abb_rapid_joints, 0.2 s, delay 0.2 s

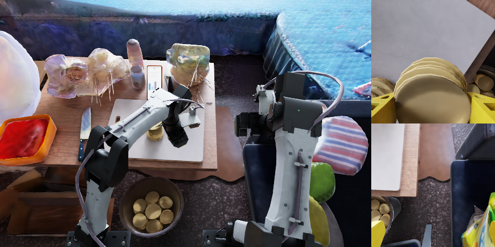R joints -13 77 97 -84 -5 -11, 272 -276 326, 45 -2 -89, -1 -100 2, 94. L joints -34 123 108 -67 5 30, 365 -32 120, 7 -14 -99, -90 -43 -1, 59. Camera -85 -40 880, 56 -3 -83, -1 -100 3
T_ROB_R: MoveAbsJ [-12.8,76.7,97.2,-84.0,-4.5,-11.1], vmax, fine, tool0;
T_ROB_R: g_MoveTo 94.0;
T_ROB_L: MoveAbsJ [-34.1,122.8,107.8,-67.1,4.7,30.4], vmax, fine, tool0;
T_ROB_L: g_MoveTo 58.8;

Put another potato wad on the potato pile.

T_ROB_L: MoveAbsJ [-21.7,124.8,121.4,-78.5,6.7,43.4], vmax, fine, tool0;
T_ROB_L: g_MoveTo 47.6;
